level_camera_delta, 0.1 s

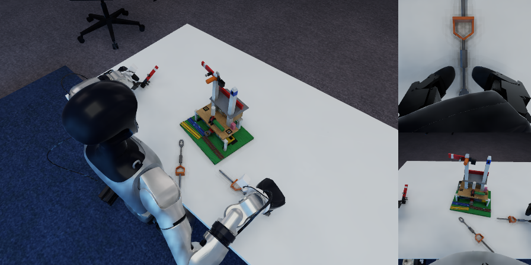R 175 754 293, -20 95 22, 71 -1 70, 23, tips -13 68 129, -13 99 126, -49 43 59. L -272 750 818, 51 78 36, -49 -8 87, 18, tips 6 69 125, 7 94 131, 46 40 57. Camera 794, 0 81 58, 100 0 0

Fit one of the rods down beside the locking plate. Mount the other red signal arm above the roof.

R500500500500500500506t500500500i500500500 L491503501500499504506t500501500
